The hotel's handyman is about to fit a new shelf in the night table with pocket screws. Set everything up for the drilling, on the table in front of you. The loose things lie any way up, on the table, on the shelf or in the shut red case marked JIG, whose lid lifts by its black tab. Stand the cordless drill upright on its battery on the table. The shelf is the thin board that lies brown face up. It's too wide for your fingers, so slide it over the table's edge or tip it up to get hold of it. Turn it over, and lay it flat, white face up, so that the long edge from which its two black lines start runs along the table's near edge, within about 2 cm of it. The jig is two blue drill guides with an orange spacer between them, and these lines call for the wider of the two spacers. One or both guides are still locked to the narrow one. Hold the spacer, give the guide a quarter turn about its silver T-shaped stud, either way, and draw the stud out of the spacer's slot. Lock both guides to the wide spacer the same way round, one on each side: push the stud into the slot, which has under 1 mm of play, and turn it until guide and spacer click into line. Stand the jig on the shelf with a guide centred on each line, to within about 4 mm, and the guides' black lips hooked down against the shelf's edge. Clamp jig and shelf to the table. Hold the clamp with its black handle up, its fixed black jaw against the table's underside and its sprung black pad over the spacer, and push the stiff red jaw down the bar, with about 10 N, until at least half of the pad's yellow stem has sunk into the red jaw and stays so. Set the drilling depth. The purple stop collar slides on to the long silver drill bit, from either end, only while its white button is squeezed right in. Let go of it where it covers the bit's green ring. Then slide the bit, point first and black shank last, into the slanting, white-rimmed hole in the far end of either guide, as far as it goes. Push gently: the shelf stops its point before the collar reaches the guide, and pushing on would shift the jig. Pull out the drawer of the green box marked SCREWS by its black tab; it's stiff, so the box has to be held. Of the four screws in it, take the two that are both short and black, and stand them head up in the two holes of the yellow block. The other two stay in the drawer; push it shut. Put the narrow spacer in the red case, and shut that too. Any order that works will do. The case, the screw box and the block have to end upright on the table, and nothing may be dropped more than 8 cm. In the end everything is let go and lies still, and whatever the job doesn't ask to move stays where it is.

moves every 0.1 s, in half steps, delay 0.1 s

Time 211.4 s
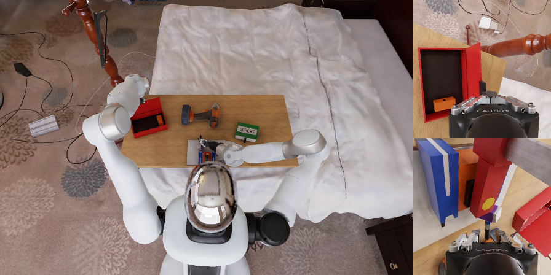C559 R487800427445553564422439484031e598704361 L406764469483585549472448581000e417658352

L532556412
L529568420
L525574428
L520584441e474520508
L519590451e477528520
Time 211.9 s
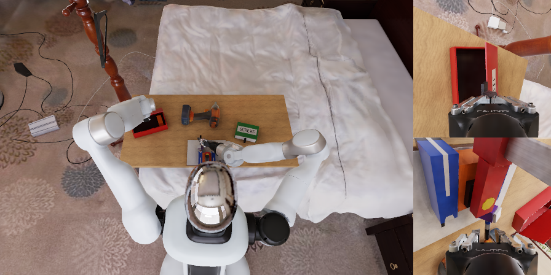C559 R487800427445553564422439484031e598704361 L412777451483586549472448581000e414654346

L514588465
L510580477
L505566488
L503556492
L504530496
